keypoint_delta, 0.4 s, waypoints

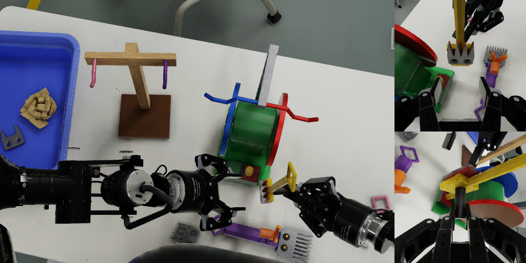R 186 903 219, -70 46 54, -2 -77 63, 18. L 81 898 214, 76 64 14, 7 13 -99, 61. Camera 1034, 0 93 36, 100 0 0

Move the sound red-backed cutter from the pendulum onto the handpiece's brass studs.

R493501499498486510499513488 L510500499500500495500499504
